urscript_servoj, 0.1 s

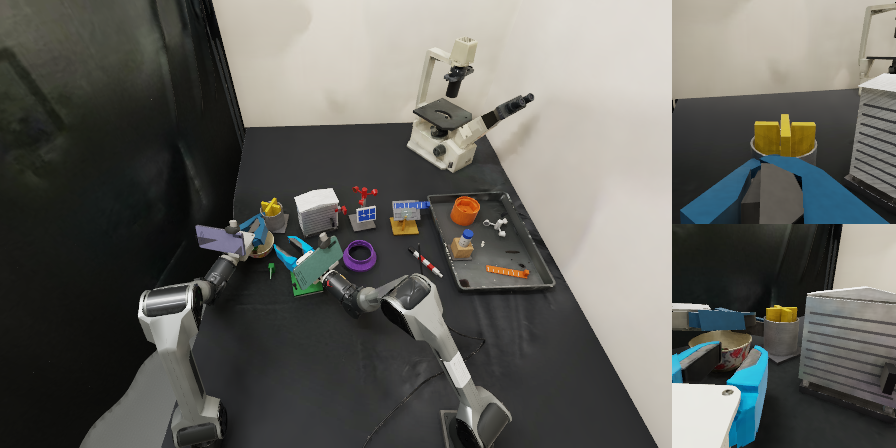R joints 41 135 -68 -5 -63 139, 495 170 61, 69 72 -8, 73 -69 -2, 40. L joints 12 122 -51 34 -67 117, 573 250 105, 94 -33 2, -33 -94 2, 33. Camera -112 -6 858, 66 1 -75, 1 -100 -1
servoj([0.7206, 2.3511, -1.1787, -0.0873, -1.0953, 2.4210]) # right
rq_move(187) # right
servoj([0.2148, 2.1295, -0.8976, 0.5971, -1.1742, 2.0501]) # left
rq_move(200) # left

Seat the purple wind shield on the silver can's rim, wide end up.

servoj([0.7191, 2.3249, -1.1373, -0.0784, -1.1020, 2.4138]) # right
rq_move(188) # right
servoj([0.2150, 2.0828, -0.8641, 0.5820, -1.1418, 2.0592]) # left
rq_move(198) # left
